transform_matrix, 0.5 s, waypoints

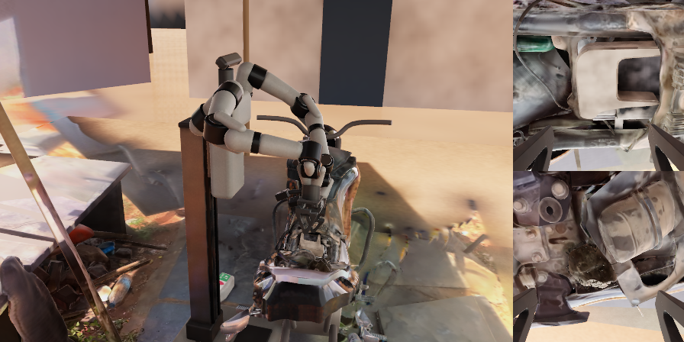R 435 -363 1021, 0 -17 -99, 0 99 -17, 89. L 398 -32 861, -13 11 -99, -11 99 13, 71. Base. Camera 664 -1638 1674, -28 90 -34, 95 30 0
right matrix: -1.000 -0.004 -0.002 0.435 -0.004 0.985 -0.171 -0.363 0.002 -0.171 -0.985 1.021; gripper: 0.089
left matrix: -0.985 -0.114 -0.131 0.398 -0.129 0.985 0.112 -0.032 0.116 0.127 -0.985 0.861; gripper: 0.071
base: 0.000 0.000 0.000

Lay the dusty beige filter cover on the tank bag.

right matrix: -1.000 -0.003 -0.001 0.435 -0.003 0.985 -0.170 -0.364 0.002 -0.170 -0.985 1.021
left matrix: -0.981 -0.127 -0.144 0.384 -0.146 0.982 0.124 -0.023 0.126 0.143 -0.982 0.767; gripper: 0.072
